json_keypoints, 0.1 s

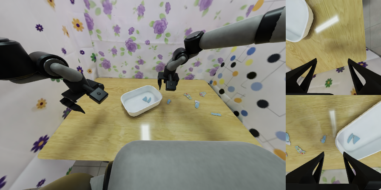R 438 -69 120, 0 0 -100, 10 100 0, 55. L 291 289 155, 0 0 -100, -91 42 0, 89. Base. Camera 71 64 436, 70 0 -71, 1 -100 1
{"right": {"points": [438.1, -69.2, 239.9, 434.4, -105.8, 119.8, 441.8, -31.3, 120.1]}, "left": {"points": [290.6, 288.0, 274.7, 240.9, 311.2, 154.8, 340.2, 265.8, 154.6]}, "base": [0.0, 0.0, 0.000]}

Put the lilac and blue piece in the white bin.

{"right": {"points": [429.9, -123.0, 241.4, 423.9, -159.2, 121.1, 438.5, -85.3, 121.8]}, "left": {"points": [290.4, 287.9, 274.6, 240.8, 311.2, 154.7, 340.1, 265.7, 154.5]}}
